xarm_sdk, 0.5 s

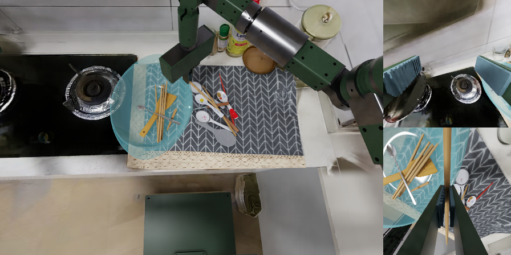R 557 3 138, 0 0 -100, 66 -75 0, 7. L 458 377 419, 93 2 -36, -10 -95 -31, 86. Camera 226 19 682, 29 -4 -96, -3 -100 3
right.set_servo_cartesian([557.0, 2.8, 137.9, 179.8, 0.2, 41.4])
right.set_gripper_position(67)
left.set_servo_cartesian([458.0, 376.7, 419.0, -139.5, -61.7, -43.0])
left.set_gripper_position(850)

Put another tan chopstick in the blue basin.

right.set_servo_cartesian([519.6, 104.8, 102.8, 180.0, 0.0, 7.8])
right.set_gripper_position(0)
left.set_servo_cartesian([458.3, 376.9, 419.1, -139.4, -61.8, -43.0])
